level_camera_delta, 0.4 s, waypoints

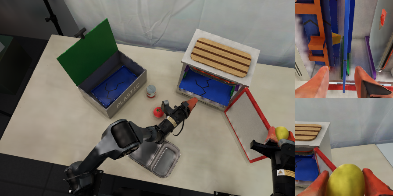R 395 613 171, 32 29 90, 94 -2 -33, 41. L 202 850 379, 74 1 67, 0 -100 2, 31. Camera 970, 0 90 43, 100 0 0

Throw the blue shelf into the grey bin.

R500500500500499500495 L508498506502500501501
